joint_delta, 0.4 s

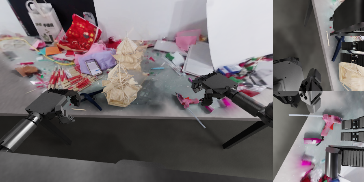R joints -65 42 -153 116 146 32 69, 507 -295 140, 0 1 -100, -100 2 0, 68, tips -59 -53 144, -78 -132 143, -54 -150 141, -6 -90 64. L joints -57 -129 -150 146 -92 -75 -99, 347 341 156, -5 -24 -97, 95 28 -12, 68, tips -58 73 135, -70 148 128, -49 176 130, -11 105 32. Torso joints 0. Base. Head 5 50. Camera 61 6 679, 64 7 -76, 9 -100 -1

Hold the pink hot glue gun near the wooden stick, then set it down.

R500500500499500500500502t500500500i500500500r500500500 L500500500500500500500502t500500500i500500500m500500500r500500500 B521503498
